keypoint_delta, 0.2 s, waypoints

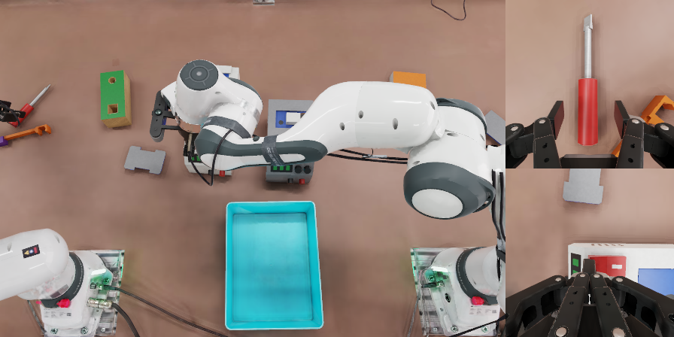R -184 906 378, -22 98 1, 7 1 100, 0. L -770 1004 540, 23 91 35, 84 0 -54, 58. Camera 1054, -1 95 32, 100 1 0

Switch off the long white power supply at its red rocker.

R498516501496500503497500503 L500500500496500502504500497
